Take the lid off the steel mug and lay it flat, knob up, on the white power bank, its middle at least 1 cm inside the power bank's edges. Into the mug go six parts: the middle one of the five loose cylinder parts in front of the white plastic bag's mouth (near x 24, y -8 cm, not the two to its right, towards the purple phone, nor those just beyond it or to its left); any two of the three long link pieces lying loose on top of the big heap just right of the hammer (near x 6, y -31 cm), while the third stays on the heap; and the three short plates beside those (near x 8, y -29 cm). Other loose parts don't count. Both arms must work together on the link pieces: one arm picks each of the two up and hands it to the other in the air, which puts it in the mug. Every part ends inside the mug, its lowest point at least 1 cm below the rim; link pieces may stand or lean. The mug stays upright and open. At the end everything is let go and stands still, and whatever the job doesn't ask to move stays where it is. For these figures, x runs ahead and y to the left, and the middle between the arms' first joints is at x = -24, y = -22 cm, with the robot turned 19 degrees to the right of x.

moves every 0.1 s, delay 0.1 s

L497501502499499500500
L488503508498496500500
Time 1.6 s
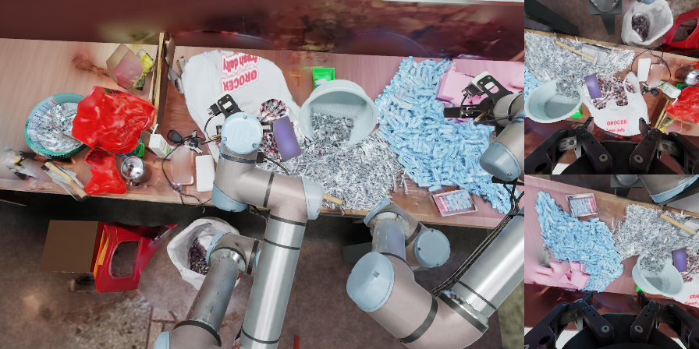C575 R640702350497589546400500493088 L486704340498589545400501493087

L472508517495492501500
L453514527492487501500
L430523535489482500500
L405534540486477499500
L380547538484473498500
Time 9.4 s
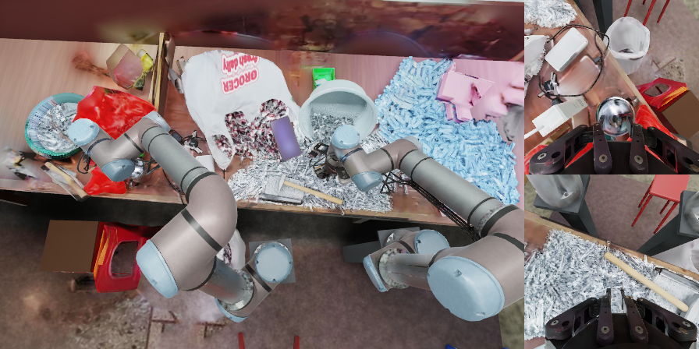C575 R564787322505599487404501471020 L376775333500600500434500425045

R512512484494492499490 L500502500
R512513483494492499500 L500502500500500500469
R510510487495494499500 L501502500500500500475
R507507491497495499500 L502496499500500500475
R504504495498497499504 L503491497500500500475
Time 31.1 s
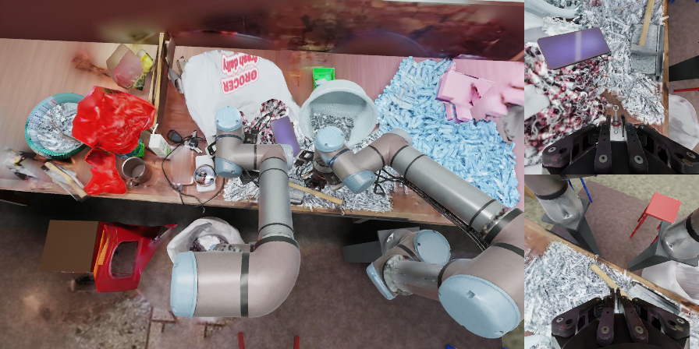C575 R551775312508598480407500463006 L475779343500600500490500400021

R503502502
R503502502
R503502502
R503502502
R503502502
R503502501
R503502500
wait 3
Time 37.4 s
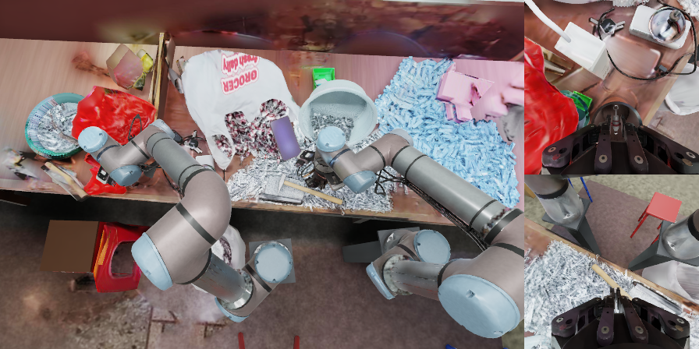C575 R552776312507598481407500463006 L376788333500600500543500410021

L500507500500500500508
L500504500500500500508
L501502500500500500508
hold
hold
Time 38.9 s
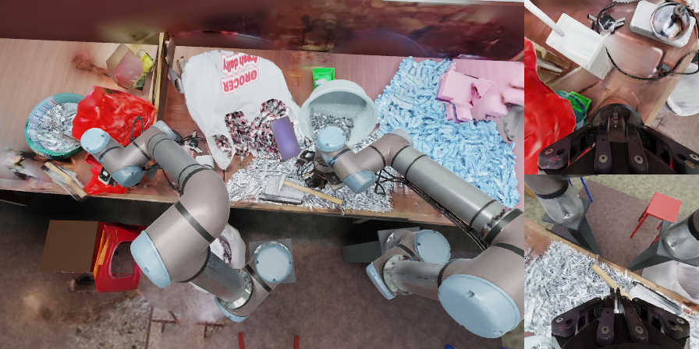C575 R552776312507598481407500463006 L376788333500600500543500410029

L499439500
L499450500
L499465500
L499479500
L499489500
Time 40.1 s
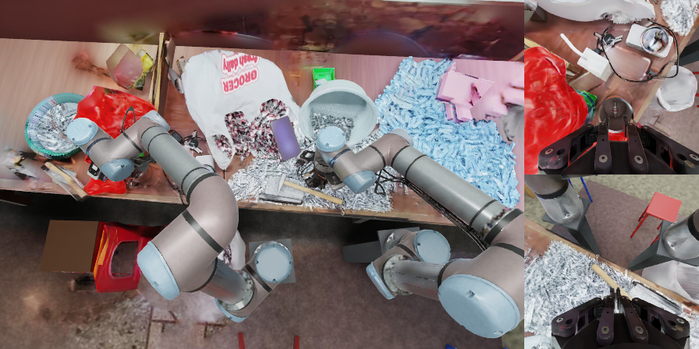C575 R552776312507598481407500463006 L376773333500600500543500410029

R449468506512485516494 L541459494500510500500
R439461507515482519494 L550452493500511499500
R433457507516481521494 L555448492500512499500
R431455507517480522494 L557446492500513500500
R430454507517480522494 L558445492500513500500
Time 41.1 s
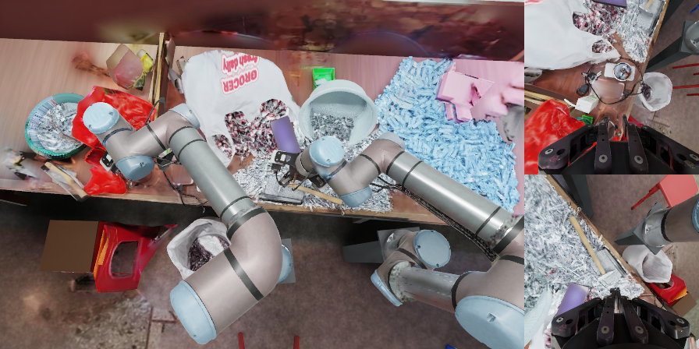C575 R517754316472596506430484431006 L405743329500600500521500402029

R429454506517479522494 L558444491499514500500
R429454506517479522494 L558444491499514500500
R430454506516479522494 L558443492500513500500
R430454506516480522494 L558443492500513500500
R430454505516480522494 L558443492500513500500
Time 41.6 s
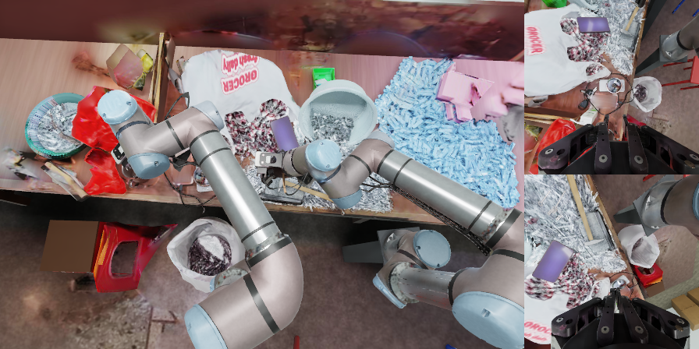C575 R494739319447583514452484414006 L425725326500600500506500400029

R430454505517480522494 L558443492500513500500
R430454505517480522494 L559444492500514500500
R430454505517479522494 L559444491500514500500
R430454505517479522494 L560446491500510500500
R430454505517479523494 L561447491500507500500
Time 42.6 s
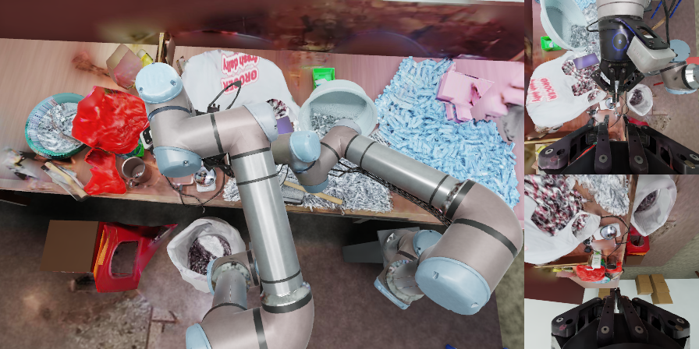C575 R460717322416554510488500401006 L453698322500600500489500401029

R497498500 L502499500
R498499500
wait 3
L500503500
L500505500
L500507500
L500509500
L500509500
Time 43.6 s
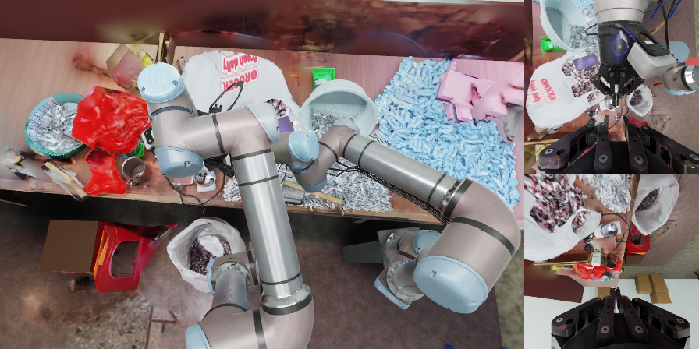C575 R459717322416553510489500401006 L454699322500600500489500401029

L500509500
L500508500
L500508500
L500507499
L500506499
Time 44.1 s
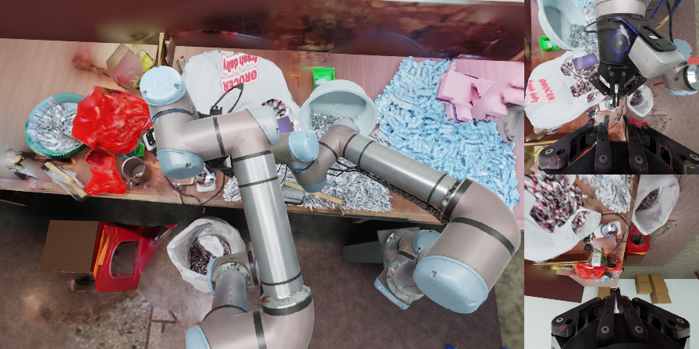C575 R459717322416553510489500401006 L454701322500600500489500401029

L500506499
L500505500
L500505500
L500505500
L500505500
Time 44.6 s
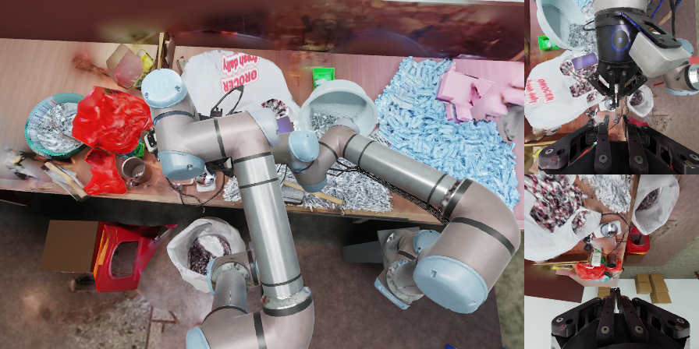C575 R459717322416553510489500401006 L454702322500600500489500401029

L500505500
L500505500
L500505500
L500505500
L500505500
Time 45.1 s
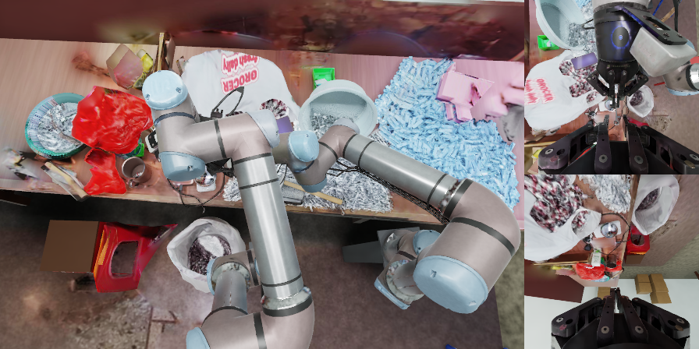C575 R459717322416553510489500401006 L454704322500600500489500401029

L500504500500500500471
L500503500500500500471
L500502500500500500471
hold
L500500500500500500485
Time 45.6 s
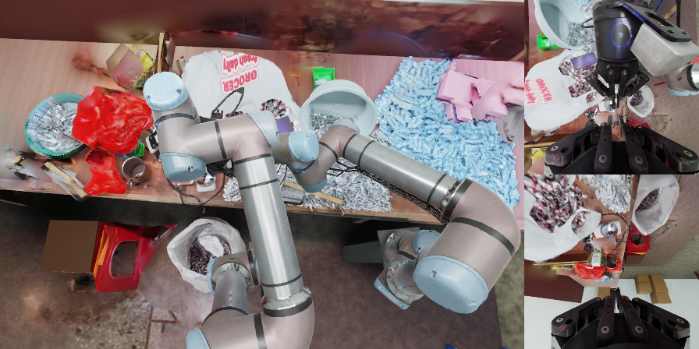C575 R459717322416553510489500401006 L454705322500600500489500401011

L500500500500500500489
L500500500500500500489
L500500500500500500489
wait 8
R500499500500500500514
R500499500500500500511
R500499500500500500511
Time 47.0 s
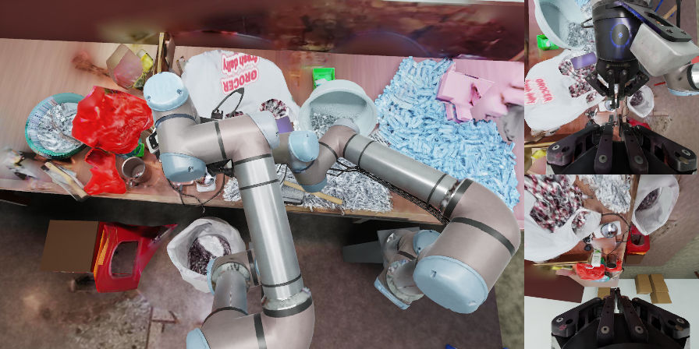C575 R459717322416553510489500401006 L454705322500600500489500401011

R500499500500500501511
R500500500500500500505
hold
R500502500
R500502501
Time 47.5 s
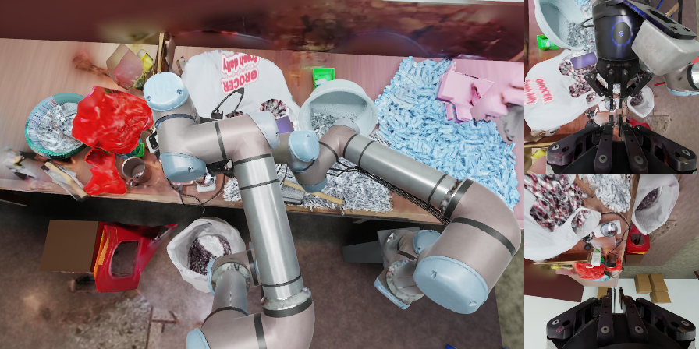C575 R459716321416553509489500401018 L454705322500600500489500401011

R500502501
R500502501
hold
hold
R500502501
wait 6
L493504506500498500490
L473515520500493500490
L442532537500486500490
L403556551500478500490
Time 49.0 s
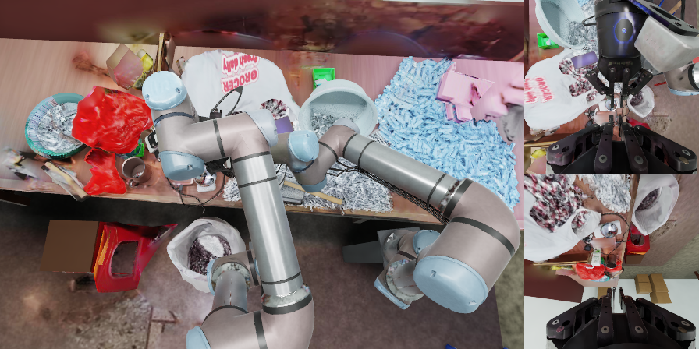C575 R459717322416553510489500401018 L451707324500600500492500400011

L414550543500481500490
L384572541500476500490
L410557527500482500490
L382579520500477500490
L408563511500483500490
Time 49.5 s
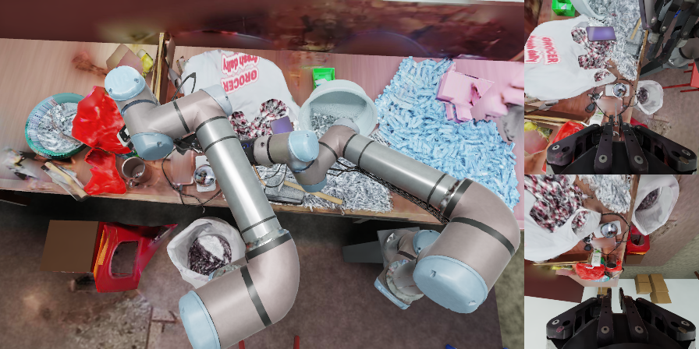C575 R459717322416553510489500401018 L424722337500600500512500401011

L384584501500478500490
L412566497500484500490
L397582485500481500490
L423562485500486500490
L419569478500485500490
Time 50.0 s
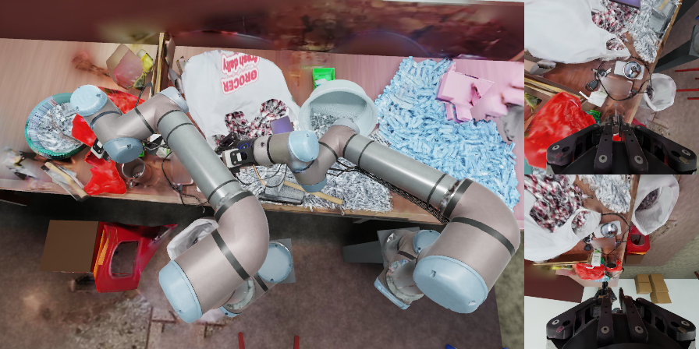C575 R459717322416553509489500401018 L391747337500600499532499405011

L432559478501487500490
L450544482501490500490
L468529488501493500490
L483516493500496500490
L491508497
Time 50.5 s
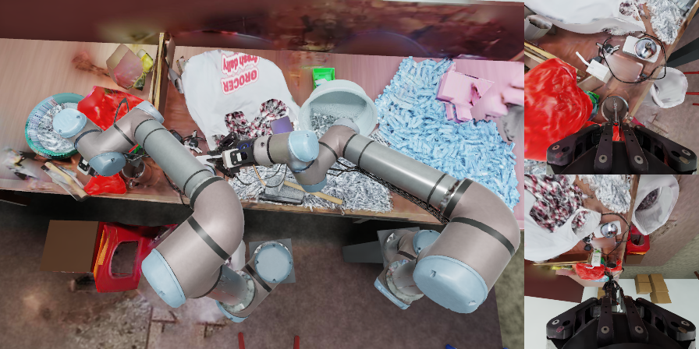C575 R459717322416553509489500401018 L375760332500600500542500409011

L496504498
L498502499
L498501499
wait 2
R505507504498502498500
R517527517492508493500
R539556535484517485500
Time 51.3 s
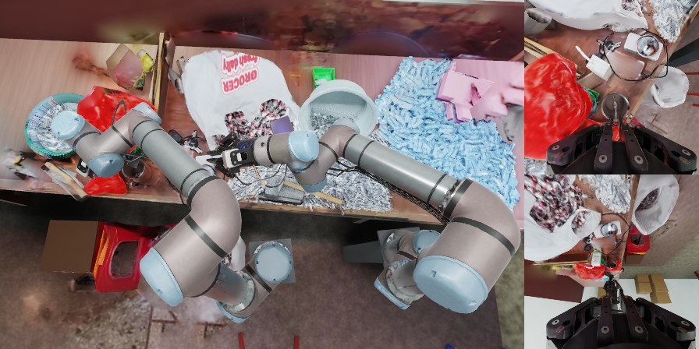C575 R460717322416554510488500401018 L374761332500600500543500410011

R567590551474527476500
R560580544477524479500
R586601547471531472500
R568577533478524479500
R597597532472532472500
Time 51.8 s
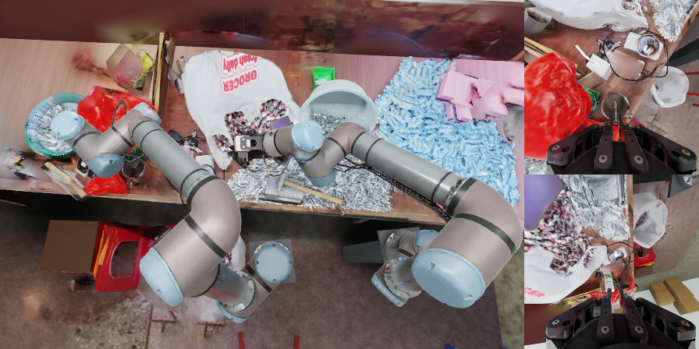C575 R478741335434574513461482410018 L374761332500600500543500410011

R577574522478525478500
R608592516471532470500
R585570509478525477500
R613584499472532470500
R588563496478524477500
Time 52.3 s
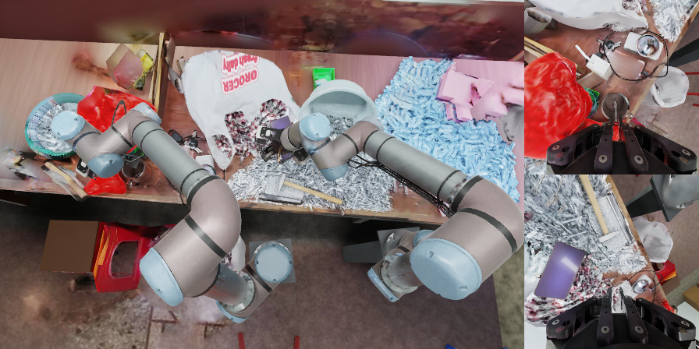C575 R505766341459591507432475431018 L374761332500600500543500410011

R612571484473530471500
R625570471470532467500
R602555473476526473500
R604549464475526472500
R592538462478523475500
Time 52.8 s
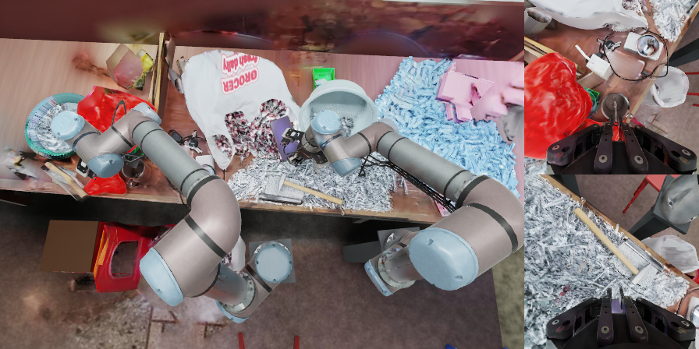C575 R535785336485598491410482459018 L374761332500600500543500410011

R576529466482519479500
R554519474487513485500
R533511483492508491500
R518506491496504495500
R509503495498502497500
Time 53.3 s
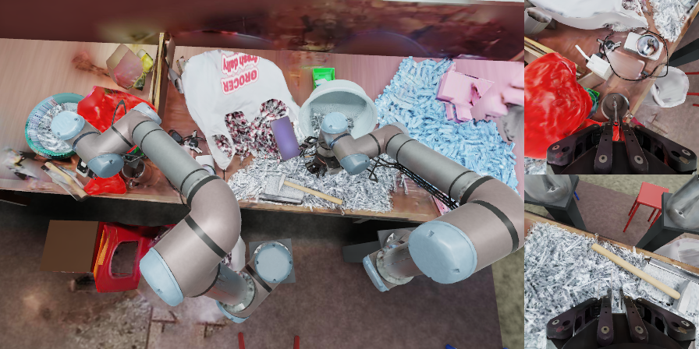C575 R555793328501597475403495478018 L374761332500600500543500410011

R504502498
R502501499
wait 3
R500505498 L501506500
R500509497 L501512500
R500512497500499500500 L500518500
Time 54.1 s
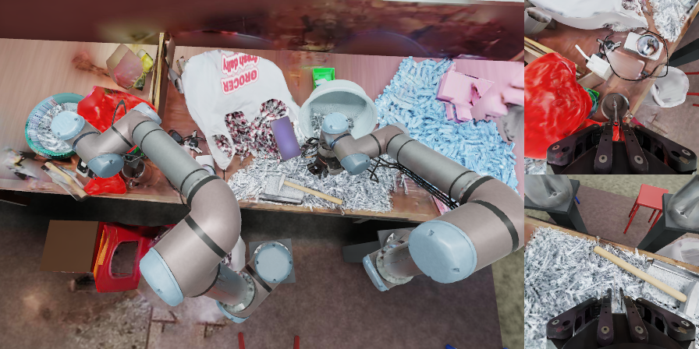C575 R557793327502597474402497479018 L374762332500600500543499410011

R501515495 L500522501
R501516495 L500524501
R501517495500498501500 L500525501
R500516495 L500524501
R500512496 L500524501
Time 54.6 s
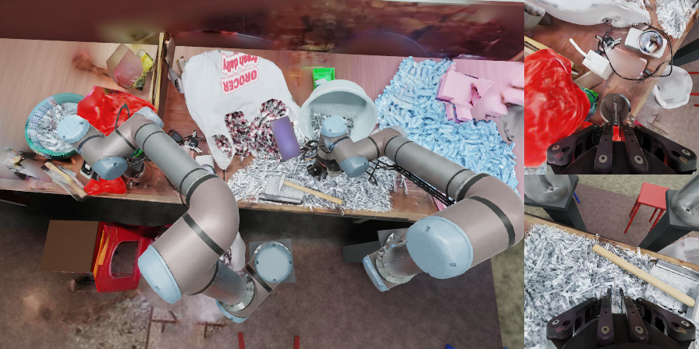C575 R557798326503597474403497478018 L374768332500600500543500410011

R500508497 L500524500
R500505498 L500525500
R500504498 L500525500
R500503498 L500525500
R500503498 L500525501
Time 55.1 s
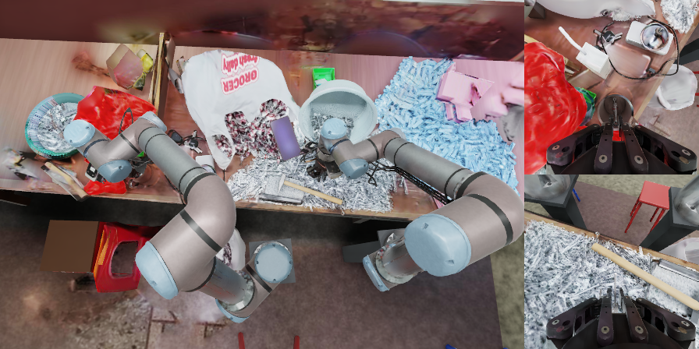C575 R557799325502597474403496477018 L374775332500600500543500410011

R500503498 L500524501
R500500500 L500500500
L500500500
R501495499 L500496500
R502490498 L500496500
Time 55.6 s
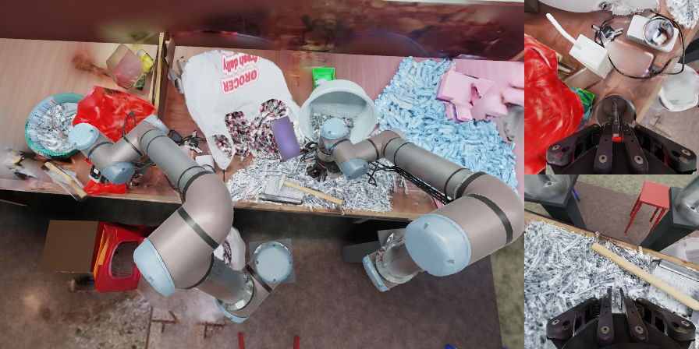C575 R557799325502597474403496477018 L375779332501600499543499410011

R502490498 L499497501
R502491499 L499498501
R501493501 L499498501
R500496501 L499498501
R500498501
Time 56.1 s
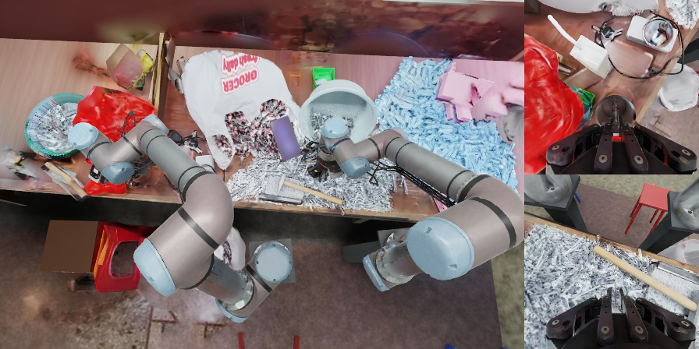C575 R558797325502596474403496477018 L374779332501600499543499410011

hold
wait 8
R500502500 L500506500
R499504500 L499510501
R499504500 L499510501
R499504500 L499512500
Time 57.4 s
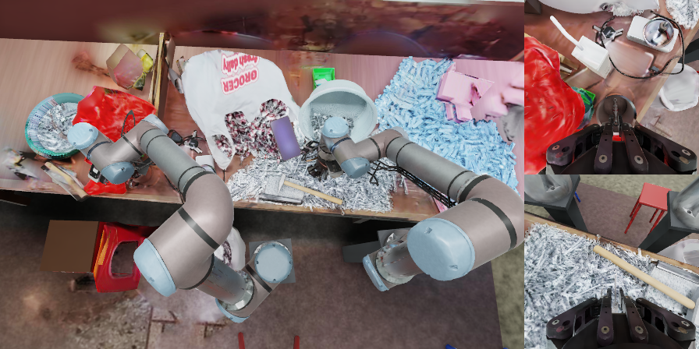C575 R557797325502597474403496477018 L374779332500600500543500410011

R499503500 L500512500
L500509500500500500516
L500507500500500500516
L500505500500500500516
L500504500500500500516
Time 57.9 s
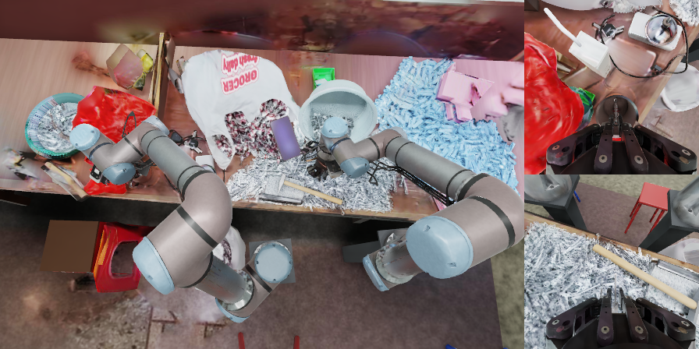C575 R557798325502597474403496477018 L374781332500600500543500410015

L500503499500500500508
L500503499
L500502499
L500502499
hold
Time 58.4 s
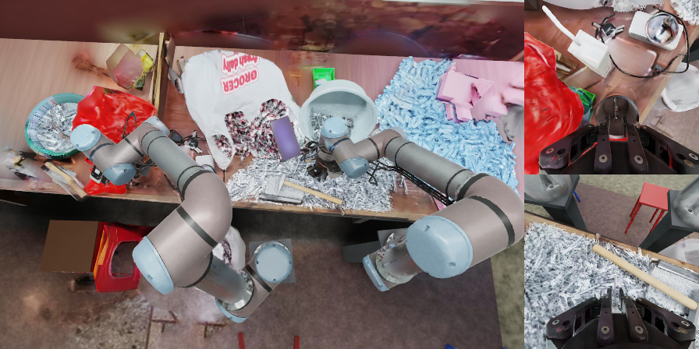C575 R557798325502597474403496477018 L374782332500600500543500410027

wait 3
L500496500
L500493501
L501489501
L500487501
L500485501
L500485501
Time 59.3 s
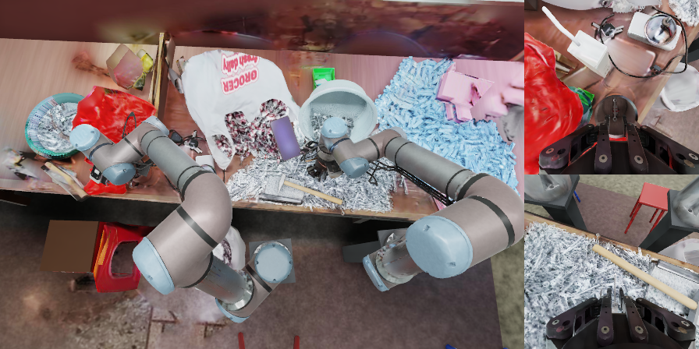C575 R557798325502597474403496477018 L374780332500600500543500410027

L500486501
L500487501
L500488501
L500489501
L500490501
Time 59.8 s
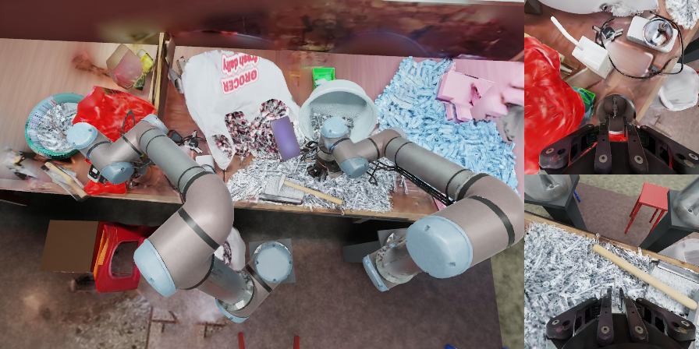C575 R557798325502597474403496477018 L374777332500600500543500410027

L500491501
L500491501
L500491501
L500492501
L500492501
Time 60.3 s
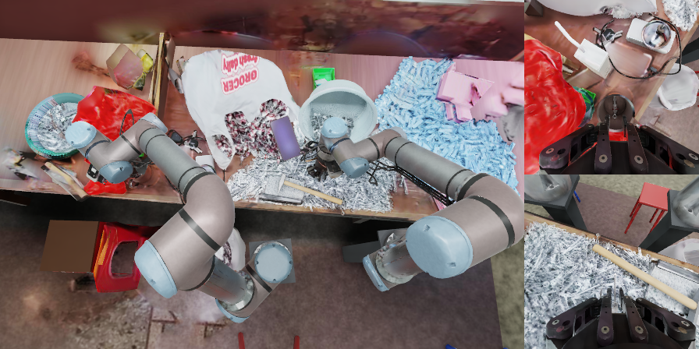C575 R557798325502597474403496477018 L374776332500600500543500410027

L500492501
L500492501
L500492501
L500492501
L500492501
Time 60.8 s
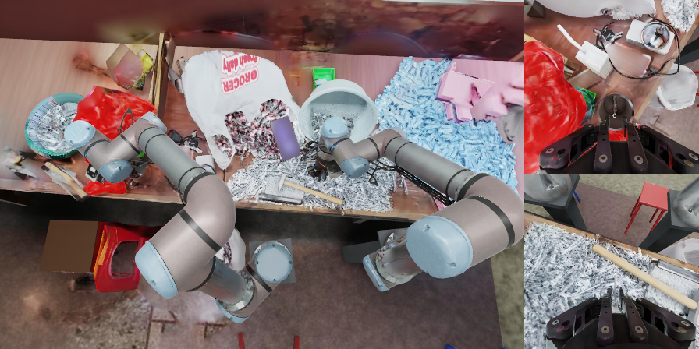C575 R557798325502597474403496477018 L374774332500600500543500410027

L500492501
L500493501
L500494501
L500495501
L500495501
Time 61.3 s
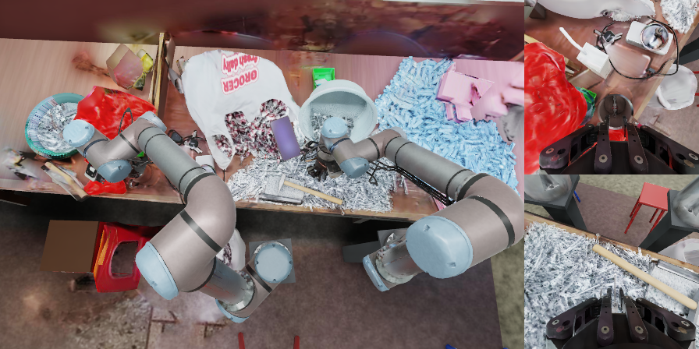C575 R557798325502597474403496477018 L374773332500600500543500410027

L500496501
L500497501
L500498501
hold
hold
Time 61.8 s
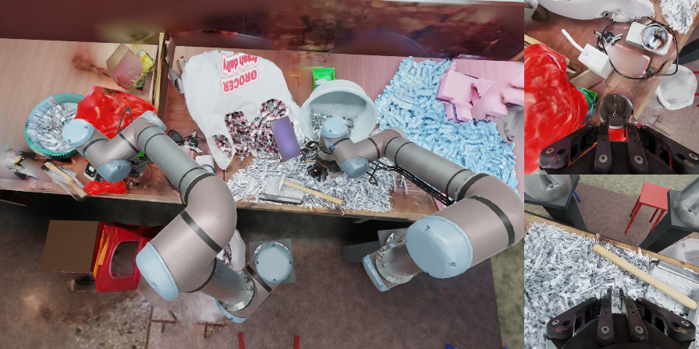C575 R557798325502597474403496477018 L374772332500600500543500410027

hold
hold
R500500499
hold
hold
hold
hold
R500501500
hold
hold
hold
hold
hold
R500501499
R500502499
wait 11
R500501500
hold
hold
hold
hold
hold
hold
R500501500
R500501500
hold
R500500500
hold
hold
R500500499
R501500499
R501500499
R500500500
hold
hold
R500500500501500500483
R500500500501500500483
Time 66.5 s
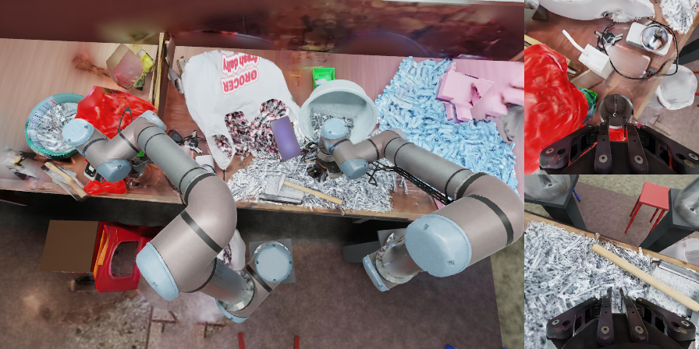C575 R557799325502597474403496477018 L374772332500600500543500410027

R500500500501500500483
hold
R501498499500500500491
R501498499500500500491
R501498499500500500491
R501498500
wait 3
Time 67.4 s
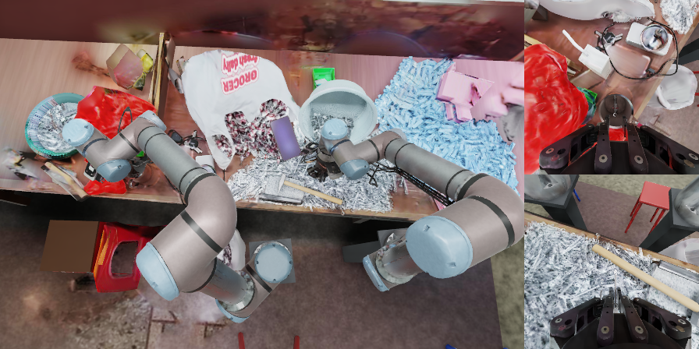C575 R557799325502597474403496477010 L374772332500600500543500410027

R500477500
R500454500
R500456501
R500464501
R500478500
R500488501
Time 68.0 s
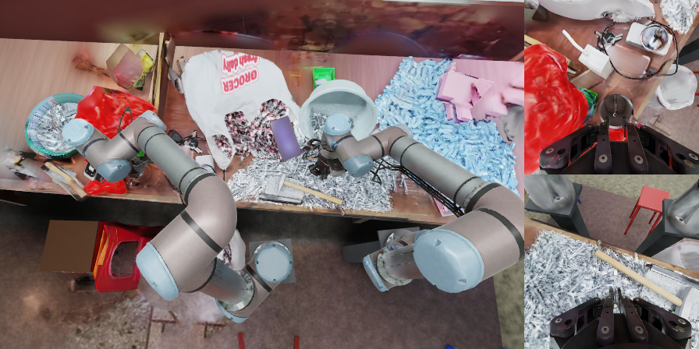C575 R558789325502597474403496477010 L374772332500600500543500410027

R500494501
R500497501
hold
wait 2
R483489500496507502491 L516490498500500499500
R467478500492513503491 L532480495500500498500
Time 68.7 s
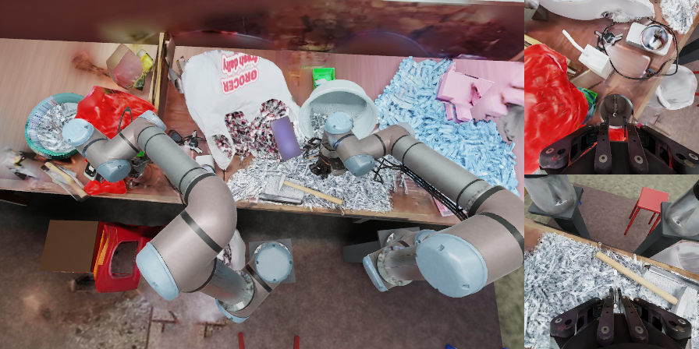C575 R557787325502597474403496477010 L374772332500600500543500410027

R452468499488520505491 L548470492501500497500
R442463497485523506491 L559464490501500497500
R437459497484525507491 L564461489502500497500
R434457497483526507491 L567459489502500497500
R433456497483527507491 L568458489502500497500
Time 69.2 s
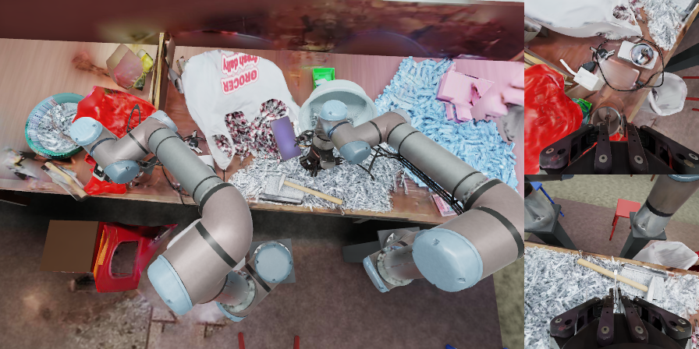C575 R542777325489592463401488500010 L390763329503600501543500410027

R433456497482527507491 L568458489502500497500
R433456497482527507491 L568458488502500497500
R433456498482527507491 L568458488502500497500
R433456498482527507491 L568459488502500497500
R432456498482527507491 L568459488502500496500
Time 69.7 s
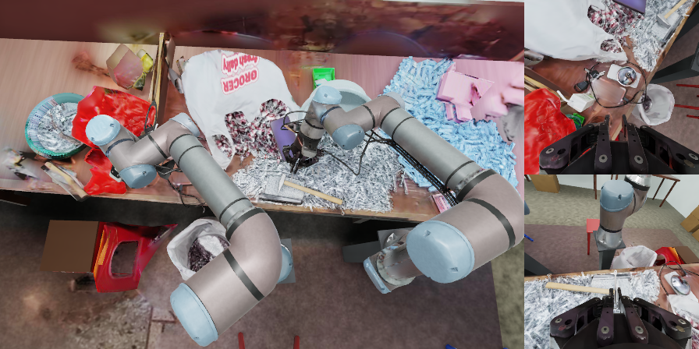C575 R524764324472584454405484528010 L408751326506600503543500410027

R432456498483527507491 L568459488502500496500
R432455498483527507491 L568459488501500496500
R432455499483527507491 L568458488501500497500
R433455499482527507491 L569458487501500497500
R433455499482527507491 L569458487502500497500
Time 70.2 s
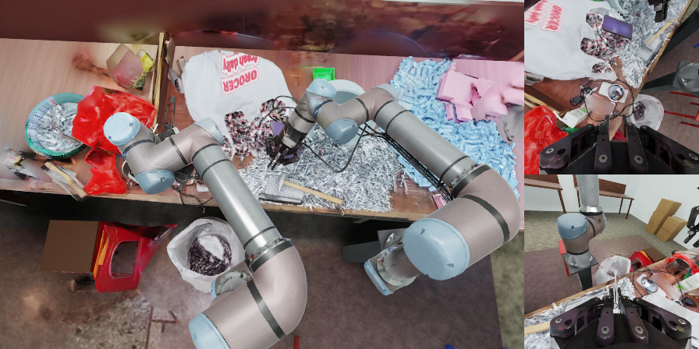C575 R504751324452573451419484556010 L428738323509599504543500410027

R433455499482527507491 L569459487502500497500
R433455499482527508491 L568458490502500497500
R433455499482527508491 L567457492502501497500
R433456498483527508491 L565455499501501497500
R433457497482526507491 L562452505
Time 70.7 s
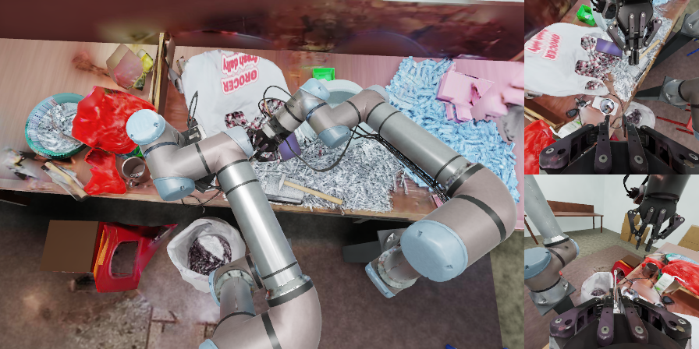C575 R481735325431559457442492581010 L450724320512599506543500410027

R450468497486520506491 L546462506
R466478497490513504491 L531474505
R481488497494507502491 L518485503
R490496497497503501491 L509492501
R495500498 L505496500
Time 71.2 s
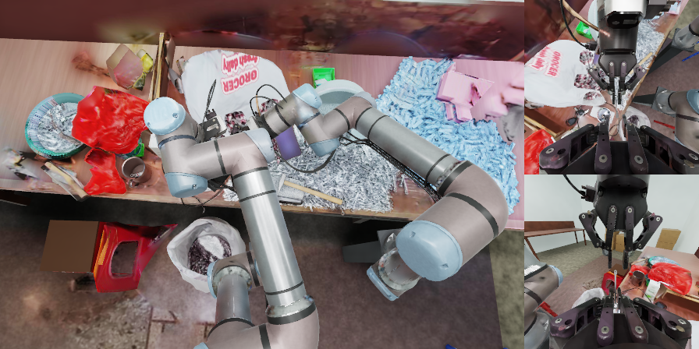C575 R469727325422551463457499590010 L461716321514599506543500410027

R497501498 L502498500
R498501499 L501498500
R499502499
R499502499
R499502499
R499502499
R499502499
R499502499
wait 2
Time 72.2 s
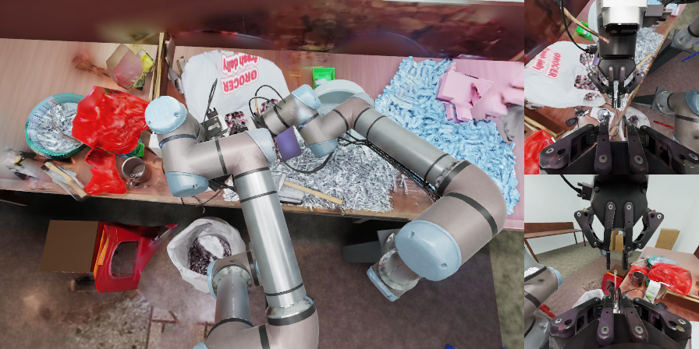C575 R469727324422550463457499590010 L462715321514599506543500410027

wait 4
L500503500
L500506500
L500508500
L500509500
L500509500
L500509500
L499508500
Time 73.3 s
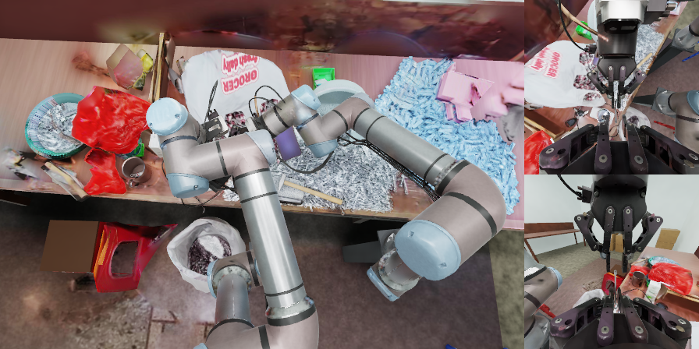C575 R469727324422550463457499590010 L462717321514599506543500410027

L499507500
L499507500
L499506500
L499506500
L499505500
